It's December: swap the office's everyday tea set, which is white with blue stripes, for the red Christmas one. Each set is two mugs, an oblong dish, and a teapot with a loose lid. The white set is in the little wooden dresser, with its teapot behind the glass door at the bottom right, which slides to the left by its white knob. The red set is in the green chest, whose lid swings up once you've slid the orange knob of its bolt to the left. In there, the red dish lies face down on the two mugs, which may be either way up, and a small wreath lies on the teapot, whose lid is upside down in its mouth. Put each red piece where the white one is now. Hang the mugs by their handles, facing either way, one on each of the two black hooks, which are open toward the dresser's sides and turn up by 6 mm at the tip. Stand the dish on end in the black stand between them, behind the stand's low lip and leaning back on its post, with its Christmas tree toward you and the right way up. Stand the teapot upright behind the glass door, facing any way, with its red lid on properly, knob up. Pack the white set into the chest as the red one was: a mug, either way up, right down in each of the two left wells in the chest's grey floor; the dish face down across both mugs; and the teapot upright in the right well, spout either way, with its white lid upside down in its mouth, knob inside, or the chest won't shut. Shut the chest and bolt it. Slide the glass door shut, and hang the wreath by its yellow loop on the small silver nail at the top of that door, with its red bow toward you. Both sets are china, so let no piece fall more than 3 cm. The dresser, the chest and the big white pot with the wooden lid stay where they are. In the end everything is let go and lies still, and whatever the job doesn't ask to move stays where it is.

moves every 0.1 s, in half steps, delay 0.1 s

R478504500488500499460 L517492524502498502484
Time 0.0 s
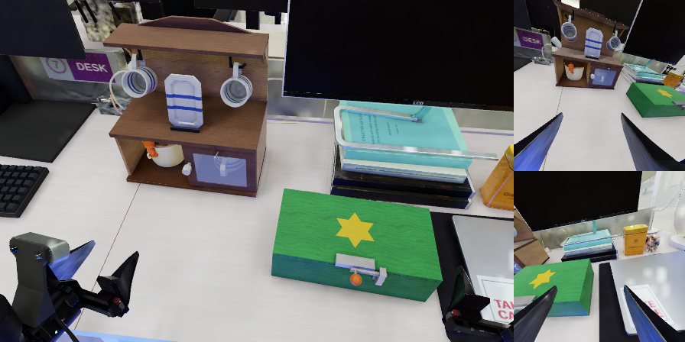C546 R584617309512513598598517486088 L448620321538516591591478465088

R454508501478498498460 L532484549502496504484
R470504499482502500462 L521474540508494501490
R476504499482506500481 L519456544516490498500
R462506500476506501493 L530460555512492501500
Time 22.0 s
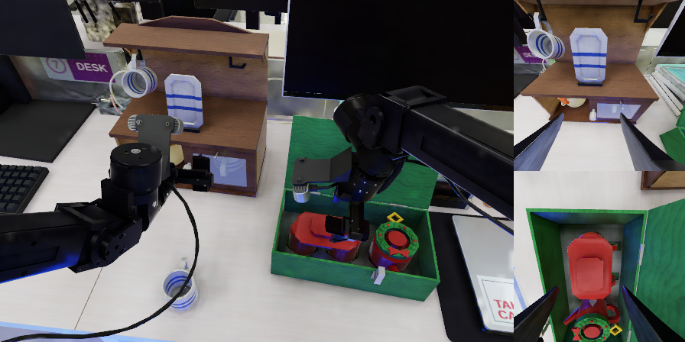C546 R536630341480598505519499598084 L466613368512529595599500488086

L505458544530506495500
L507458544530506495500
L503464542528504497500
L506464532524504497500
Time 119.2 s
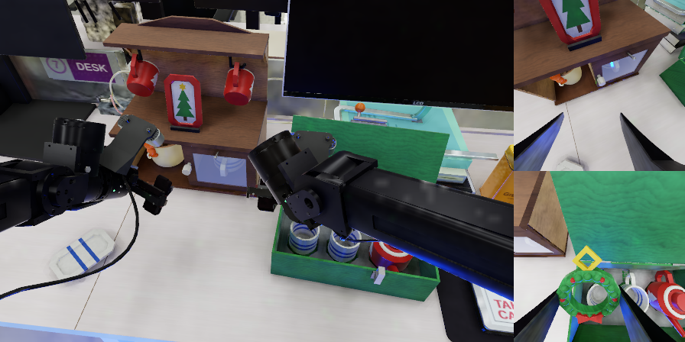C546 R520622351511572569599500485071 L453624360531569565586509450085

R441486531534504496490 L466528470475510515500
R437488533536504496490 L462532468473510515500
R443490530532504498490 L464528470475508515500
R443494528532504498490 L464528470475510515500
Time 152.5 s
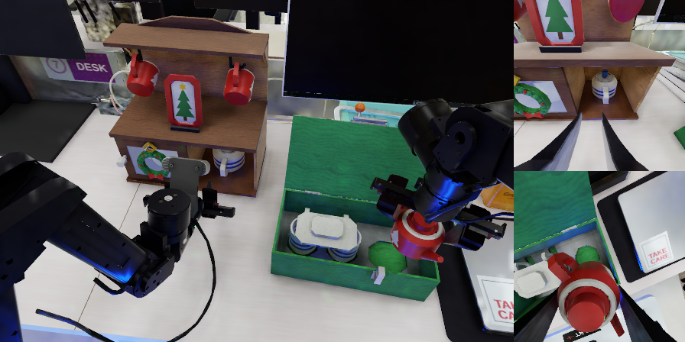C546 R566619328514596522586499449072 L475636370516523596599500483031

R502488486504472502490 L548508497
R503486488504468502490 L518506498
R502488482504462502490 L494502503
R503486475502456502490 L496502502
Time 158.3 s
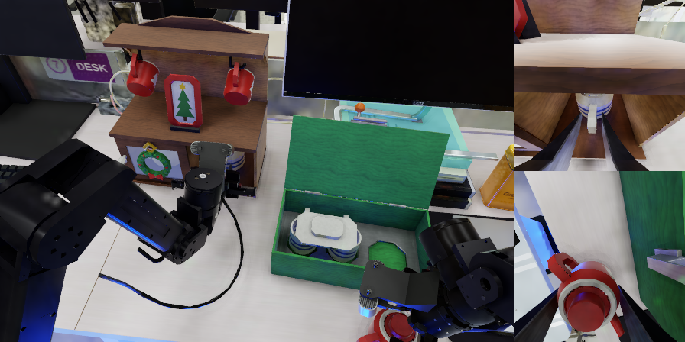C546 R554644298475596511542500591072 L484641386514524596599500485031

hold
hold
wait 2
R500500500500500500514 L502500500500500500474
R500500500500500500513 L502500500500500500474
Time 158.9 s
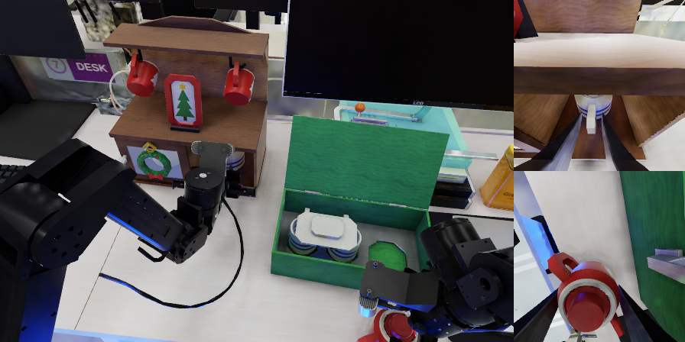C546 R554644298475596511542500591073 L484641386515524596599500485025

R500500500500500500509 L500500500500500500486
L500500498500500500495
L500500498500500500495
L500500500500500500495
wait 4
R502470500 L500488500
R502440500 L500478500
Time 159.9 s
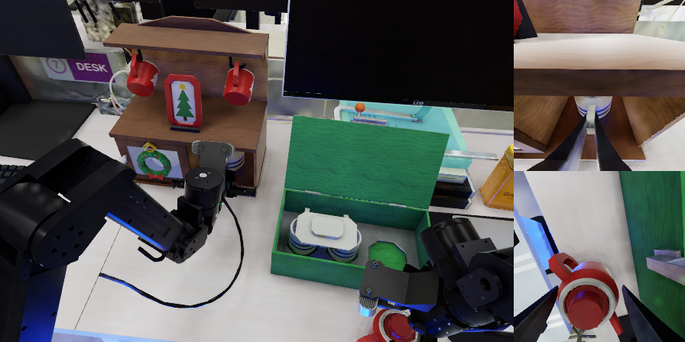C546 R554643299475596511542500591083 L484641386515524596599500485011

R502446500 L500478500
R501466494498516500460 L497480470
R503474494496530500460 L494482442
R502480500498526500471 L493482458506498495490
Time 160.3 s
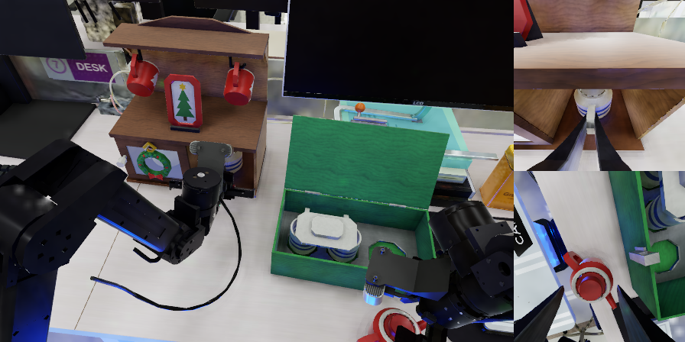C546 R554634298475596513546500589060 L483640382514527595599502485011

R504492502498526498491 L495480458506498495490
R504498502498530498500 L490480443506498495490
R504498504500530498500 L488480445506498495490
R504500504500532498500 L492480445508498495490
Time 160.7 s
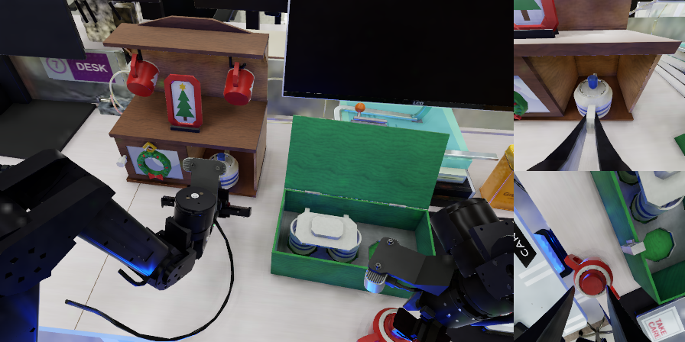C546 R554632298477596516560502580042 L481640371515528595599502484011

R504502504500534498500 L491480437508498495490
R504502504500532500500 L488478445507496493490
R504500504500532500500 L490478445505498493490
R504500504500534500500 L491476439505500493490
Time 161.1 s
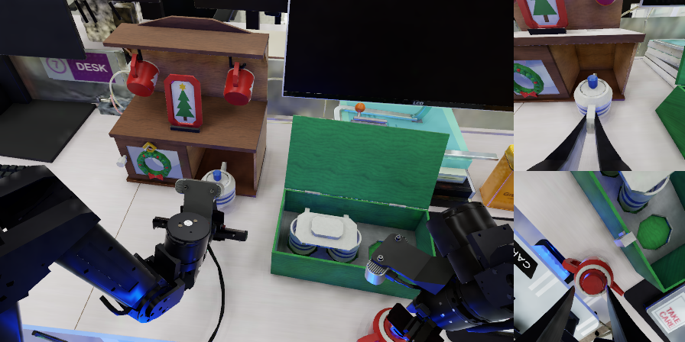C546 R554632298480596519574502567042 L480640358516528595598503483011

R504500504500530498500 L490476445507498493490
R505500506500530498500 L496472444507504493490
R505500506500532498500 L499466440507510493490
R505498506500532500500 L503466437507514493490
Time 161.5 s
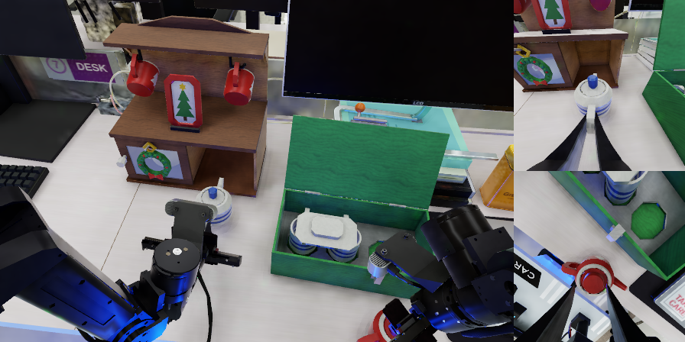C546 R554632298484596521585503553042 L479639346519528594598503479011

R505498506502532500500 L505466435505518493490
R505498506502534498500 L509464433505522493490
R505498506502534498500 L513466432504526496490
R507500505500534498500 L515472432502528498490
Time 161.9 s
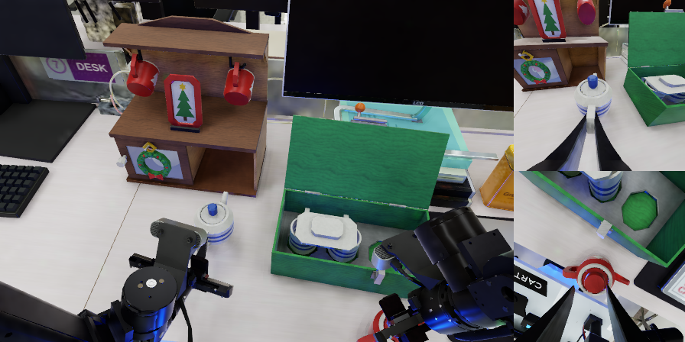C546 R554632298487596523593504536042 L479633332533526591594501466011

R507498505500534500500 L516474430502528498490
R506498503500532498500 L515478436502526498490
R505496506502536498500 L523482437502528498490
R507498505502540498500 L533486436502532498490
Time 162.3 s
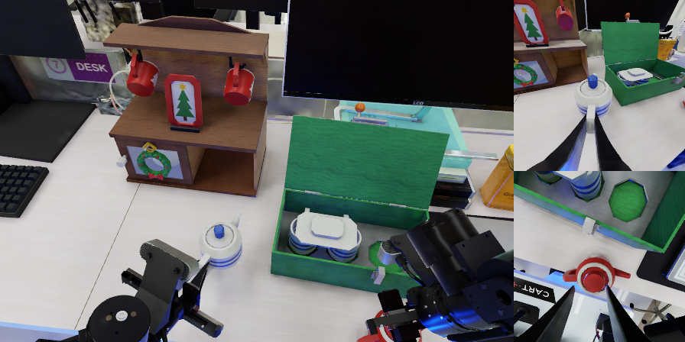C546 R554632298491597524598505518042 L482630319549526583586500449011

R507498505502532498500 L529488453502526498490
R507498505500532498500 L540494459502528498490
R507496505500538498500 L552498460504532498490
R507496505502530498500 L545494469504526496490
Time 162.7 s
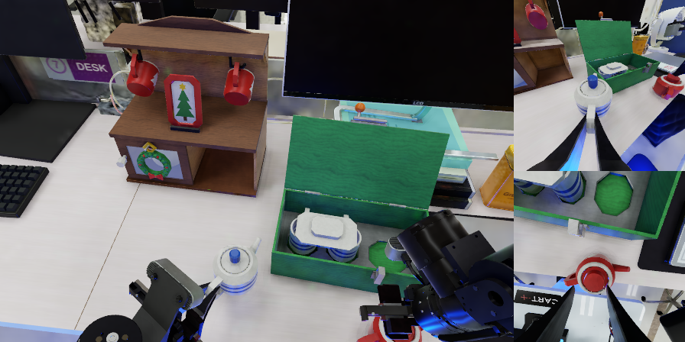C546 R554632298496597524600505498042 L488631309563528572575501434011

R507496505502530498500 L554490476505524491490
R507496505502534498500 L564498481505526491490
R507498505502530498500 L563492483505526489490
R508498503502530496500 L567486485504528485490
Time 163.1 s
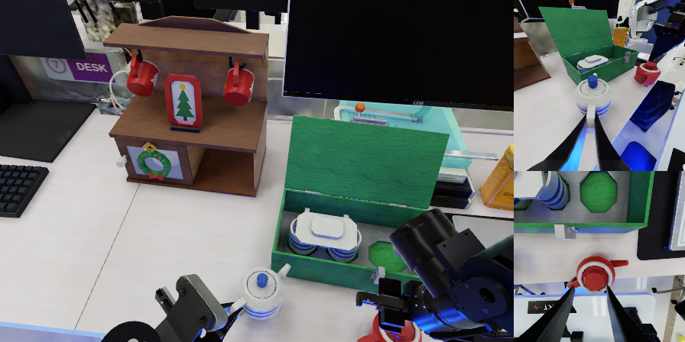C546 R554632298500597524598505479042 L496636303574531560563502422011

R507496505500530496500 L565490489505526487490
R509496505502528496500 L561492487505524489490
R509498505502522498500 L545486491505518487490
R508498503502520498500 L540484494505514489490
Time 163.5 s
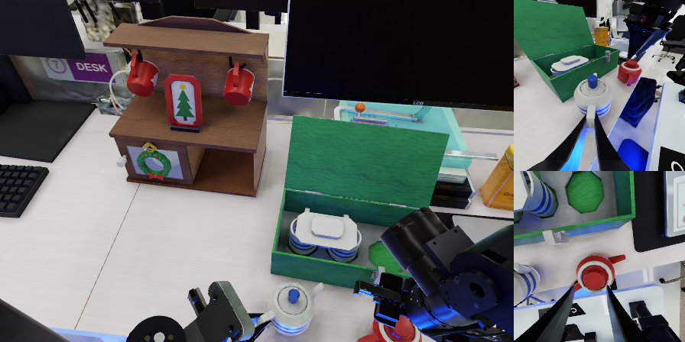C546 R554631298504597523593505464042 L506639300583530547550500413011

R507498505502520496500 L536486496505512489490
R507496505502518496500 L532486496505512489490
R507496505502516496500 L526484497505510491490
R509498505504514496500 L522482498505508491490
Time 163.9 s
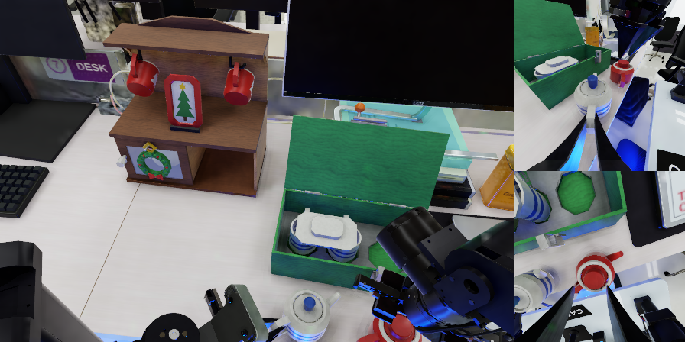C546 R554631298506598521589505455042 L512640299586529541543500410011

R509498505504512496500 L522484498503506492490
R509498505502512496500 L520486498503506492490
R506498503502524496500 L516482500503504492490
R507496505502536496500 L510480501503504492490
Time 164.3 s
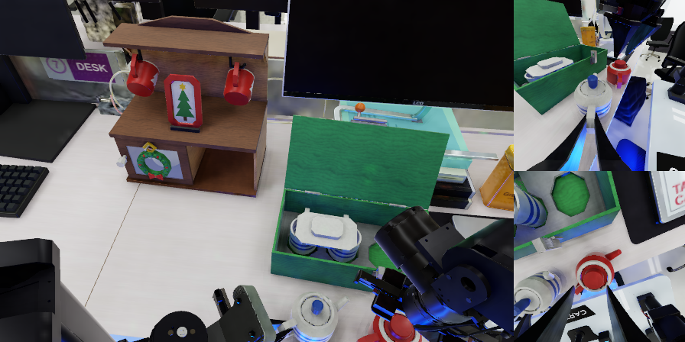C546 R554631298507598521585505448042 L514641298588529538540500408011

R509496505502544496500 L508480501503502492490
R510496503502548496500 L506482503503502492490
R510496503500548496500 L506482503505500491490
R508496503500548496500 L506480501505500491490
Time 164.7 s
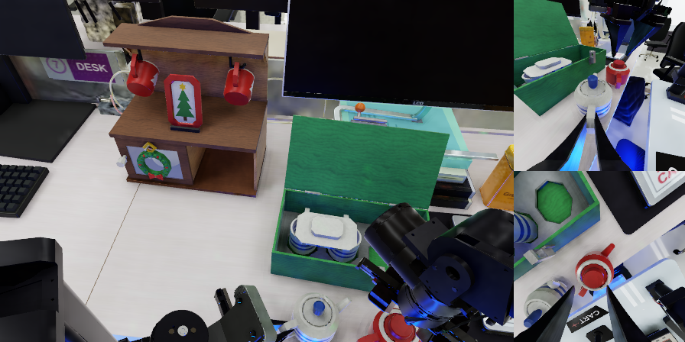C546 R554631298512598517569504428042 L514641298588529537539499408011

R508496503502546496500 L506482501503500494490
R510496503502546496500 L502490502
R510496503502548496500 L500494502
R510498501500548496500
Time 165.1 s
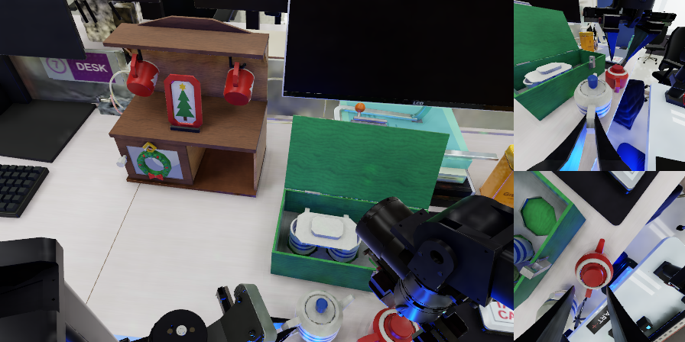C546 R554631298516598512546503412042 L515639298589526537538500408011

R510498501500548496500
R510498501500546496500
R508496501500546496500
R508496499500546498500
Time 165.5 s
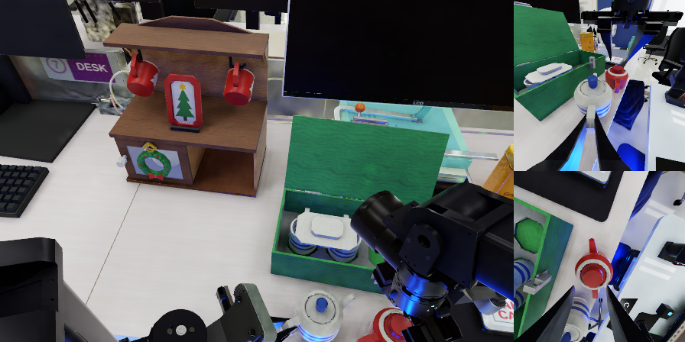C546 R555630298519598506520502402042 L515638298589525537539500408011

R508498499500548498500
R506498497498548498500
R506498497498542496500
R508498497498536496500
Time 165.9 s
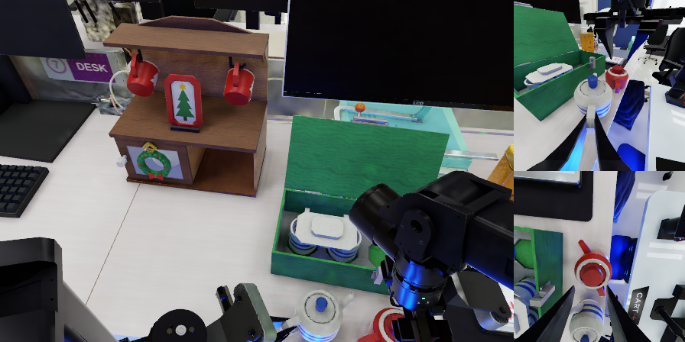C546 R555630298519598500492501400042 L515638298589525537539500408011

R508498499500522496500
R508498499500510496500
R506498499
R506500499
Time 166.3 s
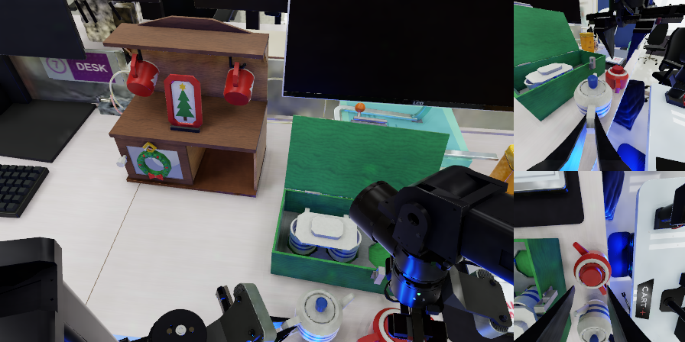C546 R555630298519598497480501402042 L515638298589525537539500408011

R506500499
R506500499
R506500499
R506500501
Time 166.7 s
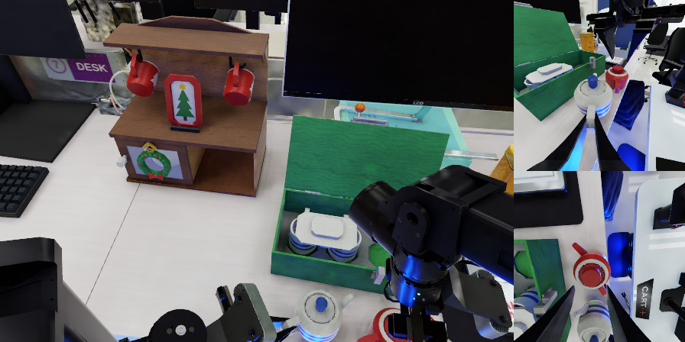C546 R555630298519598496479500402042 L515638298589525537539500408011

R504498502
hold
hold
hold
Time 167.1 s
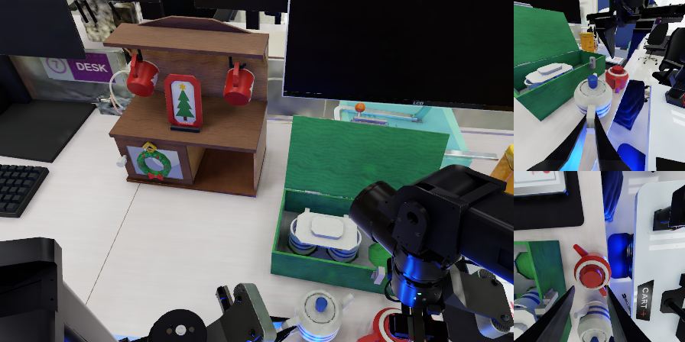C546 R556630298520598496479501402042 L515638298589525537539500408011

hold
R500512500 L500510500
R502522500 L502518502500500502490
R502526500 L502522502
R500516502 L502512502
R498514502 L502504502
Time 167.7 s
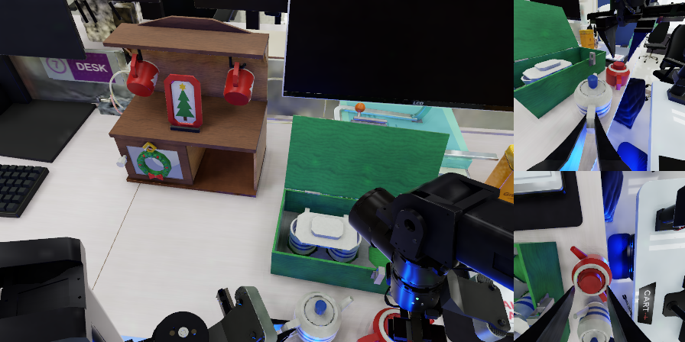C546 R556633298521598496479501402042 L515641299589526537539500408011

R498516500 L502504500
R500518500 L500508500
R498518500 L500508500
R498518500 L500506500
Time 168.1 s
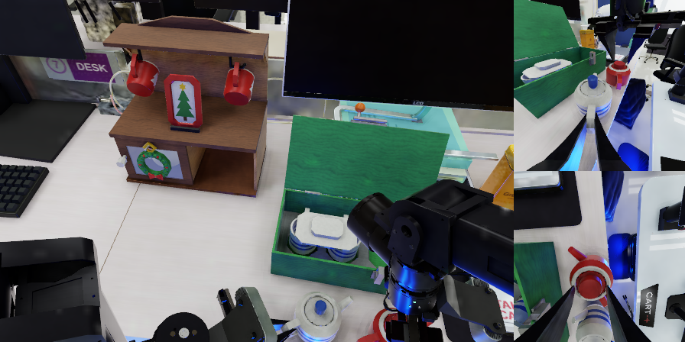C546 R556635298521598496479501402042 L515642299589526538539500408011

R498512500 L500506498
R498506500
hold
hold
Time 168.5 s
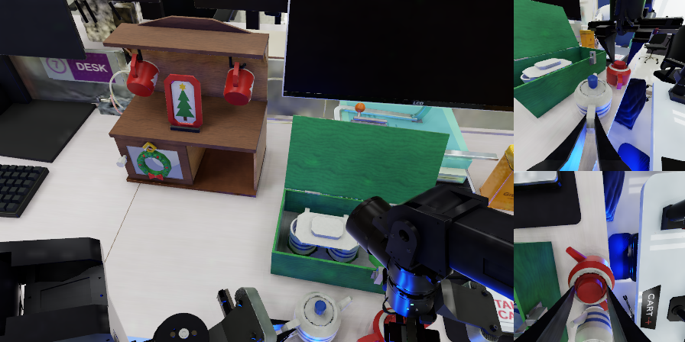C546 R556637298520598496479501402042 L515642299589525538539500408011

hold
R500500500500500500479 L500502498500502502525
R500500500500500500479 L502502500500502502525
R500500500500500500489 L500504498498502502519
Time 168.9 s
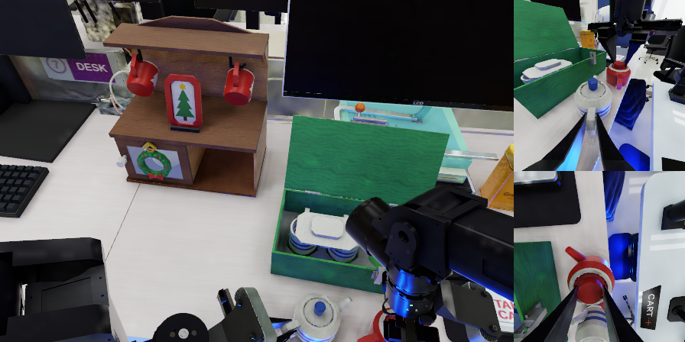C546 R556637298520598496479501402032 L516642299589524538539501408024

R500500500500500500490 L498512498496500504500
R500500500500500500490 L496512498497500506500
L498508498
L500506498
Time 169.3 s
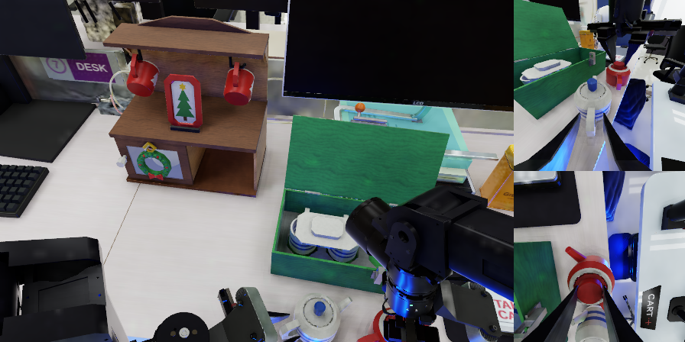C546 R556637298520598496479501402032 L516642299589525537539501408035

L500504500
hold
hold
hold
hold
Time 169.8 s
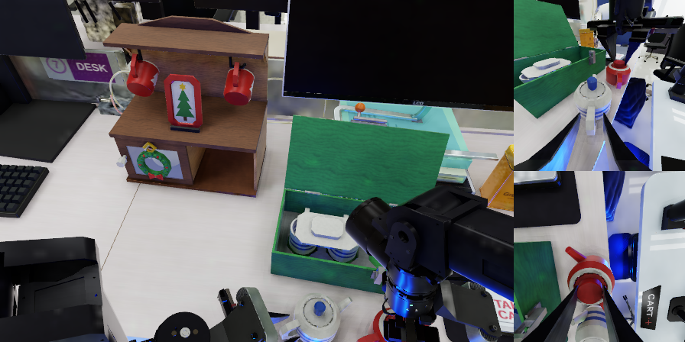C546 R556637298520598496479501402032 L515642299589526537538501408035

hold
R500490500 L475484493498502498500
R500478500 L450470487496504496500
R502478500 L459472490495504494500
R502480498 L481462506489508493500
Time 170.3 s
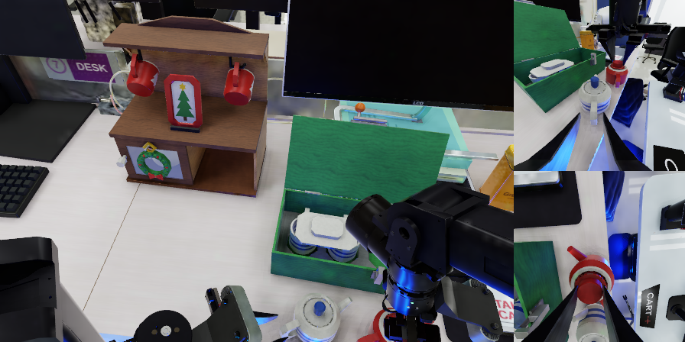C546 R556636298520598496479501402032 L510639298590526536537499407035

R502478498 L494446521481512490500
R500476500 L497440525479514488500
R496454500503500506490 L495436525472518487500
R492434503505500511490 L493420531468520483500
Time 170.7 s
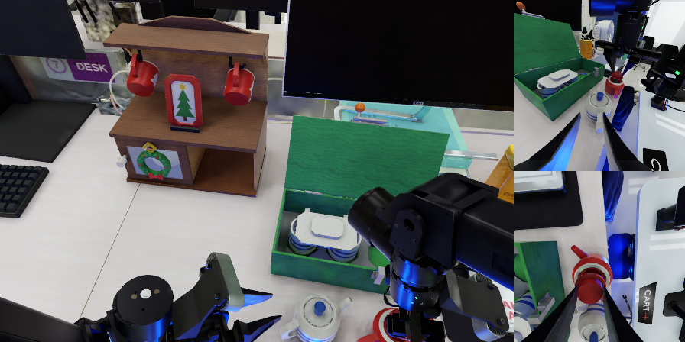C546 R556632298520598497479501402032 L508628302594521528531486406035

R486446504508498519490 L495416531468520483500
R482470502511496525490 L497428525470520487500
R480484504511494525490 L496442519473518489500
R477486511513494527490 L496438521474516487500
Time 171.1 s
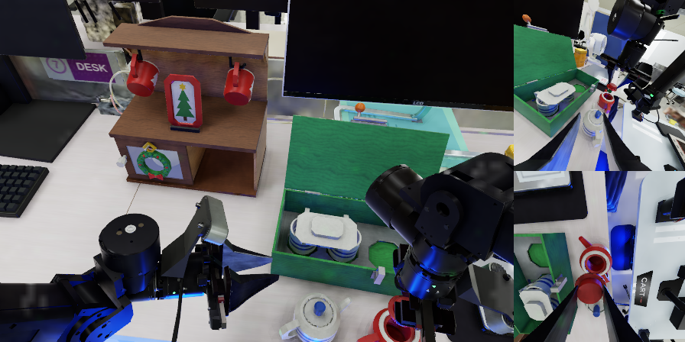C546 R553623299509600503479505402032 L508613309598515515519466408035

R475486513513494529490 L494432523476516487500
R475486511513496529490 L496434523478516486500
R471482513516494532490 L496436523476516487500
R468478516518494536490 L494432523474516487500
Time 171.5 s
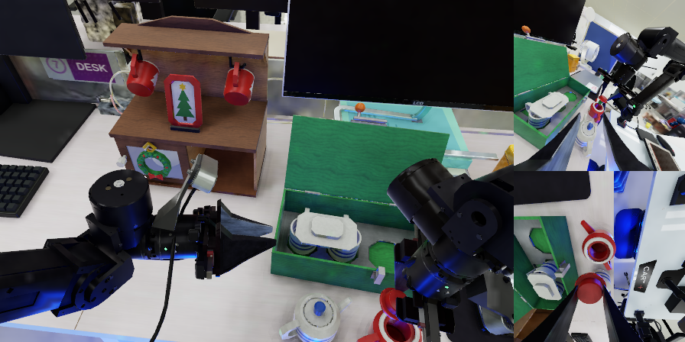C546 R550621301493599511480509403032 L507600314600507505508452413035

R464476518523492540490 L496454515485510492500
R462476518523492542490 L498480502494506497500
R462474518523492542490 L500496498
R462472520523492542490 L500496500
